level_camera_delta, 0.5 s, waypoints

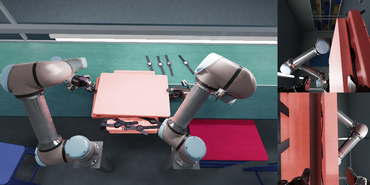R 203 937 576, -100 -5 0, 5 -100 1, 74. L -293 889 581, 90 0 -43, 0 100 0, 75. Camera 1056, 1 85 53, 100 -1 0

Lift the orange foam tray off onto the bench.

R495483485501505494501 L500500500500500500499
